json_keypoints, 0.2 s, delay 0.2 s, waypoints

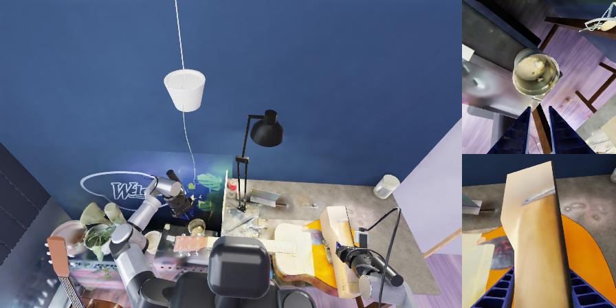R 277 -469 217, 79 -3 -61, -6 -100 -3, 54. L 458 218 21, 2 -27 -96, 58 -78 23, 24. Camera -128 0 1157, 68 2 -73, 5 -100 3
{"right": {"points": [181.6, -465.6, 290.2, 278.9, -432.1, 218.3, 274.8, -505.7, 216.1]}, "left": {"points": [455.0, 250.0, 136.1, 470.7, 200.7, 25.7, 445.1, 235.0, 15.5]}}

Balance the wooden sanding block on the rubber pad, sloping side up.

{"right": {"points": [183.3, -462.8, 288.8, 279.4, -449.8, 216.4, 277.7, -482.0, 215.5]}, "left": {"points": [456.0, 249.5, 136.1, 470.9, 200.5, 25.5, 445.7, 234.1, 15.6]}}
